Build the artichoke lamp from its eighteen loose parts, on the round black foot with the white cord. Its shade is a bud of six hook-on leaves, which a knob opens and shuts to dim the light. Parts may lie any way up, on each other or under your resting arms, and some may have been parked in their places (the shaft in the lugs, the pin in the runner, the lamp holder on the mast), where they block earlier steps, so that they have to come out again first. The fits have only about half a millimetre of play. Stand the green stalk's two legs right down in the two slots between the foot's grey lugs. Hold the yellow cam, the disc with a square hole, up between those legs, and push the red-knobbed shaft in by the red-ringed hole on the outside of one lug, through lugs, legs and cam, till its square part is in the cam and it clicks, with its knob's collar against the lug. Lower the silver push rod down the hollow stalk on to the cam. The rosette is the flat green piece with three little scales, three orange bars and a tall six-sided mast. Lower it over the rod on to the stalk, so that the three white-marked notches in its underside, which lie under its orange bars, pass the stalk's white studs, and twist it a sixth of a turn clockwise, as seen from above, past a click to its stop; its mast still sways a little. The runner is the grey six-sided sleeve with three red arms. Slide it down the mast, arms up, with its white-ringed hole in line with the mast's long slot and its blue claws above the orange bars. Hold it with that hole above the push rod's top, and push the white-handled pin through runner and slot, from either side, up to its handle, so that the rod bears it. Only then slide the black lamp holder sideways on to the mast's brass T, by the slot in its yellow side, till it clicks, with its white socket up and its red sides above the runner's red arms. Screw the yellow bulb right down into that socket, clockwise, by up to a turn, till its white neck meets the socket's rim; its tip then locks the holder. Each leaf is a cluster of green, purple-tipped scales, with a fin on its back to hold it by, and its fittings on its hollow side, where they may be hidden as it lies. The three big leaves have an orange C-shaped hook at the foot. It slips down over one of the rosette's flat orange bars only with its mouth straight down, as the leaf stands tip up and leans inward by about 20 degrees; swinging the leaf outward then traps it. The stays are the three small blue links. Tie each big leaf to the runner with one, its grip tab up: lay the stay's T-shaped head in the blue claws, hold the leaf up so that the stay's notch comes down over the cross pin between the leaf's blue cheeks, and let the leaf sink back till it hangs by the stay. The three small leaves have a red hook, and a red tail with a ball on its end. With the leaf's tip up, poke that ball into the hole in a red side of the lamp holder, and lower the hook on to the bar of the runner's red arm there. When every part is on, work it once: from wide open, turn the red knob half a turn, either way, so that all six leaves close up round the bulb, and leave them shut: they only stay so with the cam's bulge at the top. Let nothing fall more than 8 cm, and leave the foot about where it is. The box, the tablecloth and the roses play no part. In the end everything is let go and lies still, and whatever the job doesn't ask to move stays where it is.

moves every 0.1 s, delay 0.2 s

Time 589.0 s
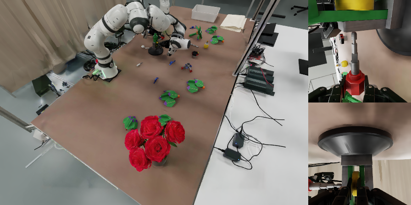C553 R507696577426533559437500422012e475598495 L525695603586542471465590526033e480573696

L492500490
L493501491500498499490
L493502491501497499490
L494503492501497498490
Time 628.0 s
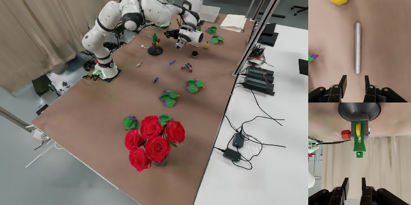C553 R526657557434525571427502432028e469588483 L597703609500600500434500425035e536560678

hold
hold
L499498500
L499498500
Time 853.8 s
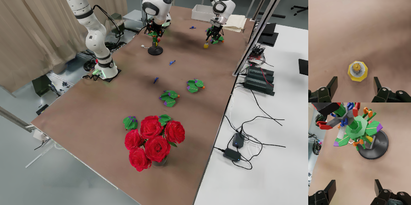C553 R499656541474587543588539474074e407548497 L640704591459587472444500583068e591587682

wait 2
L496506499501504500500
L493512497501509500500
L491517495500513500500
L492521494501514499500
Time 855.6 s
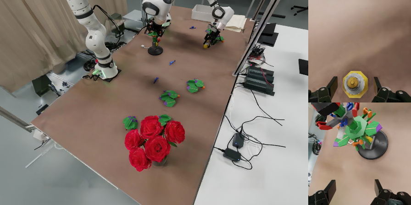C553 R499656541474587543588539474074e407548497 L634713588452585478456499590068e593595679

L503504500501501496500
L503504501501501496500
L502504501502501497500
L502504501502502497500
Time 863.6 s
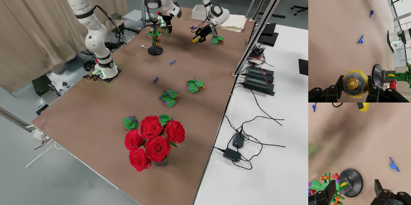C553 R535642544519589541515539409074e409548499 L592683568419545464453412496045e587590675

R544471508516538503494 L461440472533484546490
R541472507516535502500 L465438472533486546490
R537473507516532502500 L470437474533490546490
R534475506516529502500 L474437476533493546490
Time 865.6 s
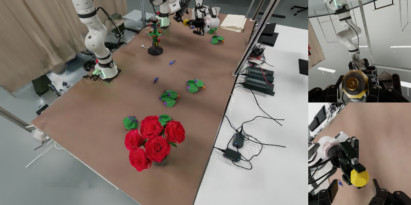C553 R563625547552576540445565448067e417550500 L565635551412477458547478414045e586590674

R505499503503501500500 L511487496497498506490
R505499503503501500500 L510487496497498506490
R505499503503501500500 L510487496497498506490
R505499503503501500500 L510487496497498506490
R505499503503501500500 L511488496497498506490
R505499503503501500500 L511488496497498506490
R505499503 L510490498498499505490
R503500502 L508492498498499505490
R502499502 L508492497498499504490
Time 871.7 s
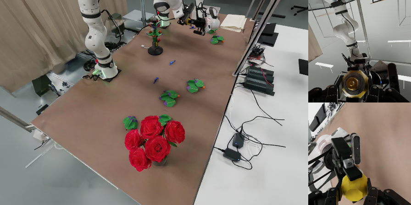C553 R571635554553573543445568451045e429553500 L568632550414471458549478416045e588592674

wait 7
L500501500500500500514
L500501500500500500513
L500501500500500500513
L500500500500500500507
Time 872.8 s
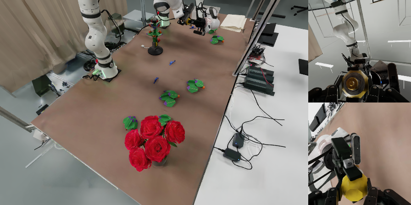C553 R571635554553573543445568451045e429553500 L568632550414471458549478416050e588592674

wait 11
L508503504
L515505507
L514504507
L515504510
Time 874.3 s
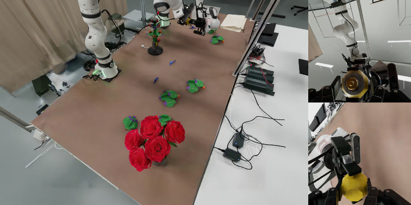C553 R571635554553573543445568451045e429553500 L569633550414471457549478416058e588593674

L514504511
L513504511
L510503510
L508503510
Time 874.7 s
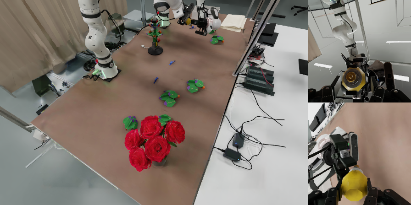C553 R571635554553573543445568451045e429553500 L574634552415471456551479416058e589594675

L507503510
L506503510
L507504511
L507505511
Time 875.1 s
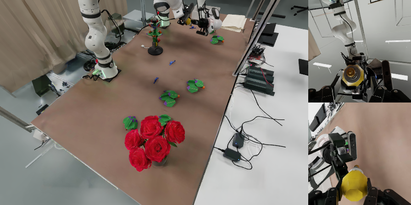C553 R571635554553573543445568451045e429553500 L576635552415470456551479417058e590595675

L506505511500503498500
L504504510500503498500
L501503509
L499502508
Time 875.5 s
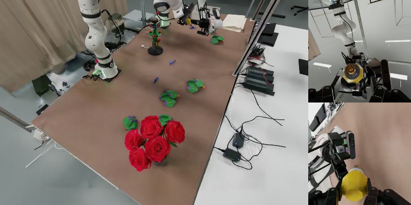C553 R571635554553573543445568451045e429553500 L579635553415470456551479417058e591596675

L498502508
L498502507
L498502507
L500501506
L500501505
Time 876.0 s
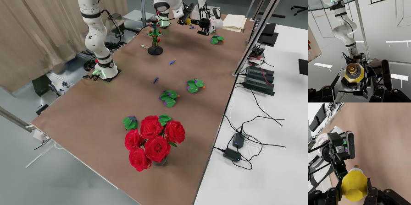C553 R571635554553573543445568451045e429553500 L578636554415471457550478416058e591596675

L500501505
L500501505
L500501505
L500500504
L500500502
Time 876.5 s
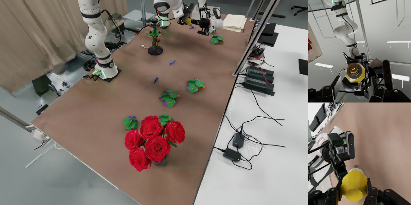C553 R571635554553573543445568451045e429553500 L578636555414472457549478416058e591596675

hold
hold
hold
L499499500
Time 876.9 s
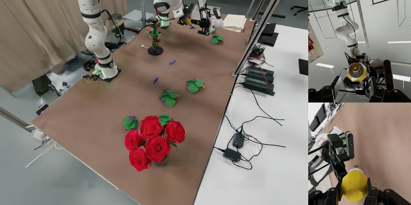C553 R571635554553573543445568451045e429553500 L579636555414472458549478415058e591596676

L499498500
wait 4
R496493499499498501490
R493486499499496501490
R482470496497491504490
R471456492496487505490
R455440483494483507490
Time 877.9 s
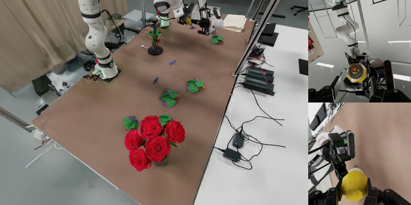C553 R570632555549574545447567448045e426552500 L579636556414471458549478415058e591596676

R443431476492482508490
R433432470491482509490 L492501501498501498500
R428436466490483509490 L485501502495502495500
R425444463490485509490 L468501506487505489500
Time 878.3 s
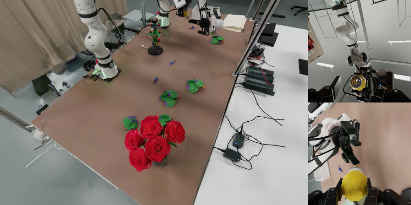C553 R558614552536578551452562438045e417550499 L578636556414472458548478415058e591596676

R424451461490487509490 L453500509480507484500
R422458460490488509490 L435500516471512479500
R420462461490488510490 L422499521465515476500
R419475477486486514490 L417497528459518475500
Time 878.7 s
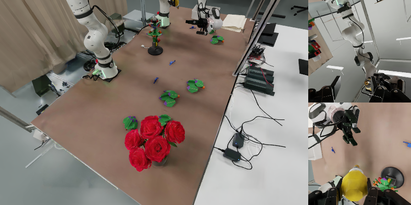C553 R533593543518585550460553425045e402548499 L564637559407477473535454418058e588594673

R420487494482483518490 L417495534456520476500
R443512524479484518490 L424494540455522480500
R468532548478485516490 L431494544456523484500
R485546563478488514490 L442495545459522488500
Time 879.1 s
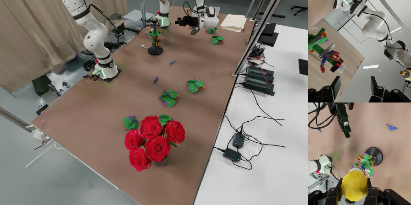C553 R511587542499591542468539414045e398548499 L543636567400491498508421439058e583591670

R493552567479489513490 L450496545462521492500
R495548560481491511490 L459496542467519495500
R496542552482492509490 L466496539470518497500
R496533542484494506490 L473497534476515498500
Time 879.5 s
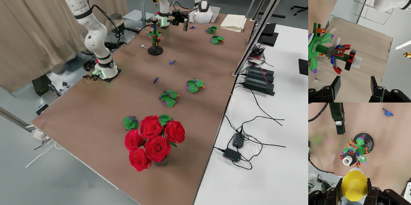C553 R504601564483596522479519404045e406549502 L526634579403505523490404475058e576585669

R494527536486496505490 L478497530479513499500
R495524526488497503490 L483498525484510500500
R497522518489499502490 L487498521487508500500
R500520507491500501490 L491499516491505500500
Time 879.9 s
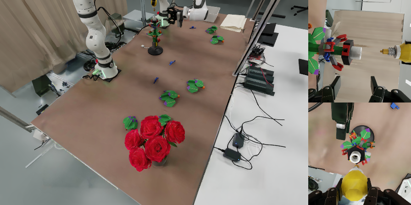C553 R500611579476597510488507401045e418551505 L520633586407512535487401498058e573582669

R503518500493502500490 L493500512494503500500
R505512495494503499490 L495501510496502500500
R507508494494503499490 L495501509497501499500
R506505494495503498490 L495501509
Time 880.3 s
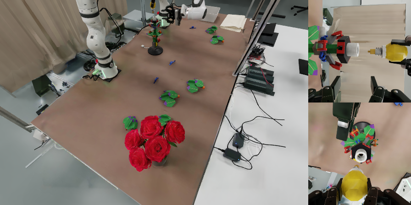C553 R499616583474596506490504401045e422552507 L519633588408513538488401504058e572581669

R506505494495503498490 L495501509
R506504494495503498490 L495501509
R506504494495503498490 L495500509
R506504494495503498490 L495500508
R506504494495503498490 L495500508
R506504494495503498490 L495500508
R504504497496503499490 L495500508
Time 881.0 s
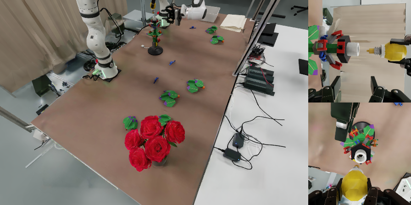C553 R499616582475597504490502401045e422552507 L519633588408513538488401504058e572580669

R502503499497502499490 L495500508
R502501500 L496500507
L498501505
L499502502
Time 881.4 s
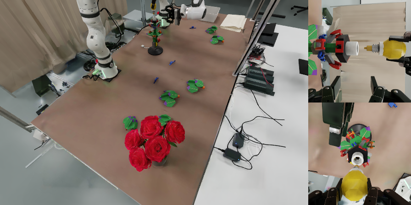C553 R500617581476597502488499401045e423552507 L518633590409514539488401506058e571579670

L500503500
L500503498
L500503497
L500503497
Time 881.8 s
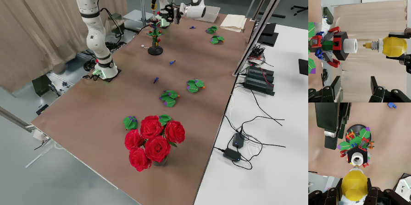C553 R500617581476597502488499401045e423552507 L517632591409515539487401506058e570578671

L500503497
L500503497
L500503497
L500503497
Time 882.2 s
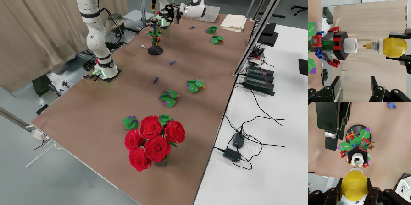C553 R500617581476597502487499401045e423552507 L518632591409515539487401506058e570578671

L500502497
L499501497
L499500497
L499499498
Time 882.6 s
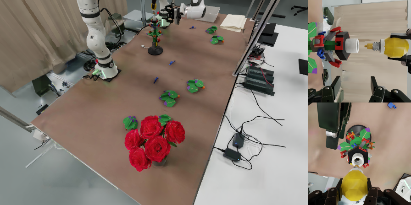C553 R500617581476597502487499401045e423552507 L518633591409515538486401506058e570578671

L499498498
L500498499
L500498499
L500498499
L499498499
L499498499
L499498499
L499498499
R501504499501500500490 L499498499
R501507499 L499498499
R502509498 L499498499
R503512498
R504514498502500500490
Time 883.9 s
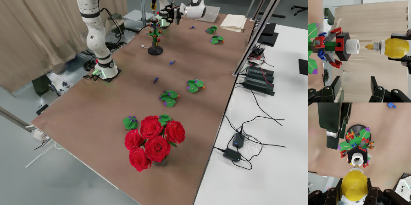C553 R500618581476597502487499401045e423552507 L518633590409515538486401507058e570578670

R505515497
R505514498
R504510498
R503508499
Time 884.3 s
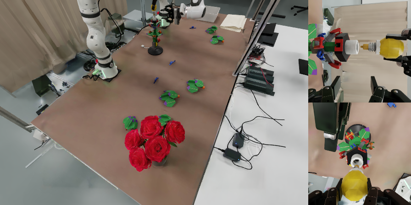C553 R501620581475597502487498401045e424552507 L517633590409515538487401507058e570578670

R502506499
R502505499
R502505499
R502505499
R502505499
R502505499
R501504498
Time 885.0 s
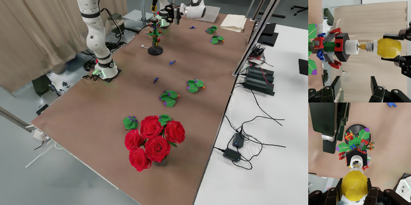C553 R501621581475597502487498401045e424552507 L517633590409515538487401507058e570578670

R500502498
R498500498
R497498499
R497497500
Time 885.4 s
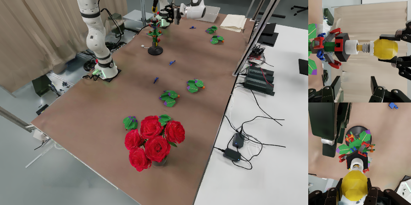C553 R502623580476597503488499401045e424552507 L517633590409515538487401507058e570578670

R497497500
R497497500
R497497500
R496497500
R496497500
R496497500
R496497500
R496497500
R497497500
R497497500
R498498500
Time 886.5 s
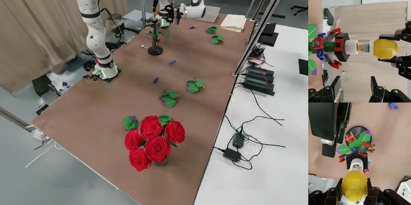C553 R502622581476597503488500401045e424552507 L517633590409515538487401507058e570578670

hold
hold
hold
hold
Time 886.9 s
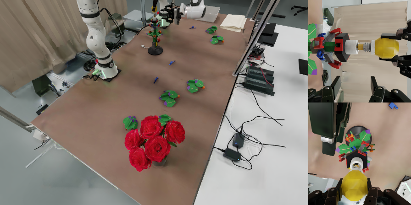C553 R501622580476597503488500401045e423552507 L517633590409515538487401507058e570578670

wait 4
R500503500
R500506500
R500507500
R500508500
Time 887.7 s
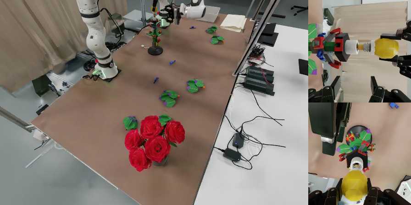C553 R501622581476597504487500401045e423552507 L517633590409515538487401506058e570578670

R499509500
R499507500
R499505500
hold
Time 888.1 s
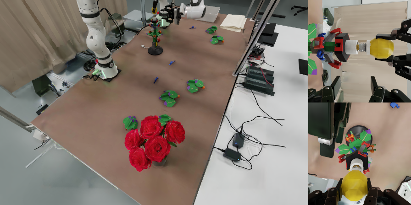C553 R501625581476597503487500401045e423552507 L517633590409515538487401506058e570578670

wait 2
R500501500
R500503500
R500505500
R500507500
R500507500
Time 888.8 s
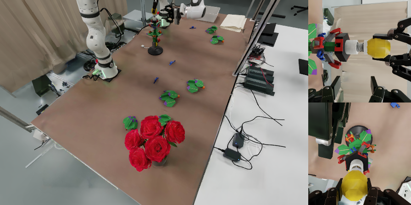C553 R501626580476597503487500401045e423552507 L517633590409515538487401506058e570578670

R500507500
R500505500
R500504500
R500504500
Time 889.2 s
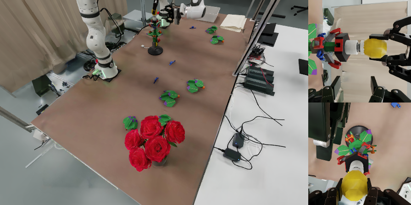C553 R501627581476597504487501401045e423552507 L517633590409515538487401506058e570578670

R500504500
R500503500
R500503499
R500503499
R499503499
R499503499
R499503499
R500503499
R500503500
R500503500
R500502500
R500501500
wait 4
R500501500500500500515
R500501500500500500515
R500501500500500500515
R500500500500500500509
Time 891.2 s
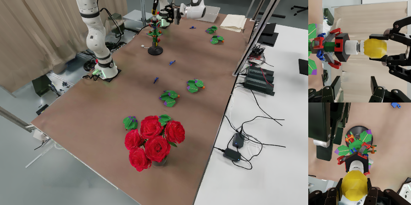C553 R501627580476597504487501401050e422552507 L517633590409515538487401506058e570578670

R501498501
R502496501
R502496501
R502496501
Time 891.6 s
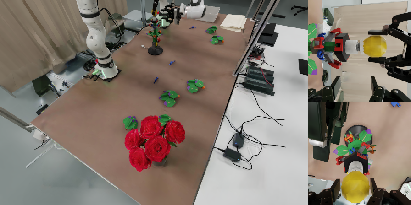C553 R501628580476597504487500401060e422552507 L517633590409515538487401506058e570578670

R502496502
R502496502
R502496502
R502496502
R502496501
R501496501
R501496501
R501496501
R501496501
R501496501
R501496501
R501496501
R501496501
R500497501
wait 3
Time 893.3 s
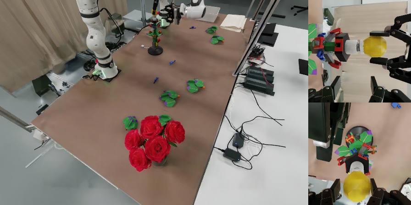C553 R502628581476597504487501401060e422552507 L517633590409515538487401506058e570578671

hold
R500495499 L502498502503501497500
R501490499 L503496505506501493500
R503480498 L508491510513501484500
R505473497 L512486516518501475500
R506465490 L518479523524499465500
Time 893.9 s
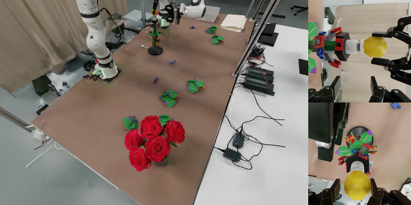C553 R502625581477597504488501401060e422552507 L518632591409516538483402500058e568576672

R507460482 L521473527527498457500
R505456468 L523467529529494452500
R501453457 L524463530529491450500
R492466450505493508500 L526460532527486450500
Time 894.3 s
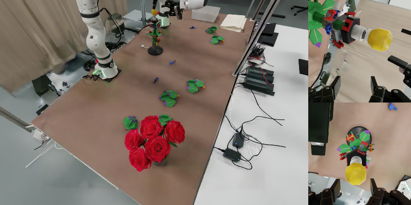C553 R503614577476597504488501401060e422552506 L523624597417535543450418472058e562568677

R483479447512486515500 L527458533526483451500
R481503457519480521500 L526460531524479452500
R483521467524478523500 L525461529523475452500
R485536481528478524500 L518471519520472454500
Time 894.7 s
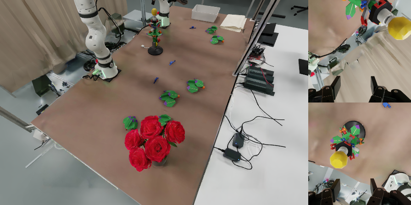C553 R499604563465593509500510401060e420551503 L529610607434560544427463442058e551558687

R486543491531479524500 L513480510518469455500
R488542497534481522500 L503495494515466457505
R490539498537483520500 L497507480512464457505
R493532498538486517500 L487520464508461459505
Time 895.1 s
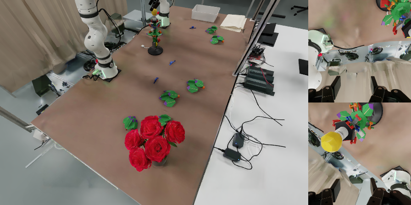C553 R493614558440575528518547414060e426552499 L532601612455580539450513415060e542552696

R495527498538489515500 L479528455504460460500
R497522498537493512500 L472530451500459463500
R498518498535495510500 L468528451496460466500
R499515498532497508500 L467522454493462471500
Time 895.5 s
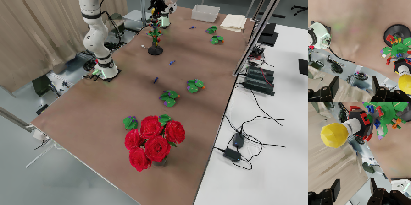C553 R492621557428554544520576438060e433555496 L525606601473592529493528404063e538552697

R500513498529499507500 L468517457491465475500
R501511499526500505500 L471512462490469481500
R502510499523501504500 L473508466489473484500
R502508499519502504500 L478506471490479488500
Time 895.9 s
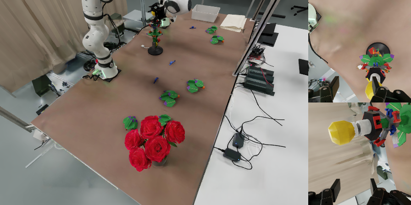C553 R492624556425535557517592466060e439558492 L513611589489598515538518409063e534551697

R501507499515502504500 L481504475491483490500
R501506499512502503500 L485503480492487493500
R501506499510501503500 L488503482493490494500
R500505499507501503500 L494503487495494495500
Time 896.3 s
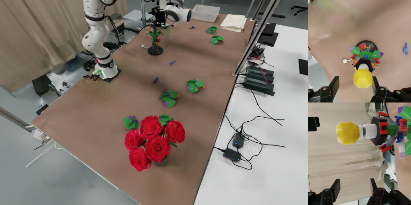C553 R493625556426524563517597482060e442559490 L505612583496600504558506419063e531551697

R499504499504500504500 L499503490497498496500
R499504500503500504500 L501502492498500496500
R499504500502500504500 L502502493498500497500
R499504500502500504500 L502502493498500497500
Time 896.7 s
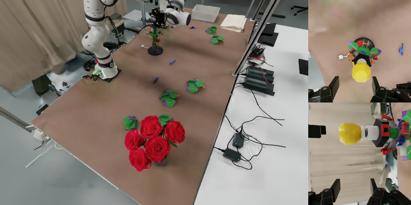C553 R493626556427521565517598487060e442560489 L503612582497600502562503422063e531551697

R499504499501500504500 L502502493498501497500
R499504499501500504500 L502502493498501497500
R499504499501500504500 L502502493498501497500
R499504499501499504500 L502502493498501497500
R499504499501499504500 L502502493498501497500
R499504500501500503500 L502502493498501497500
R500504500 L501501495
